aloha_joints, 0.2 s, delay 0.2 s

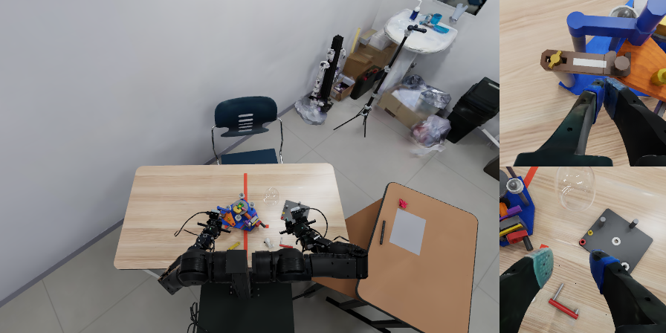R joints 3 94 -52 124 77 -19 6, 261 -214 208, 73 24 -64, 32 -95 1, 30. L joints 3 -36 34 97 -33 16 21, 302 129 92, 74 -21 -64, -26 -96 1, 0. Camera -172 -30 1359, 53 0 -85, -1 -100 -1
[0.052, -0.620, 0.596, 1.687, -0.570, 0.281, 0.369, 0.00, 0.054, 1.644, -0.909, 2.158, 1.349, -0.335, 0.099, 0.32]

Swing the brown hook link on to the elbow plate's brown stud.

[0.128, -0.674, 0.573, 1.768, -0.583, 0.309, 0.347, 0.00, 0.095, 1.524, -0.854, 2.140, 1.228, -0.308, -0.052, 0.00]
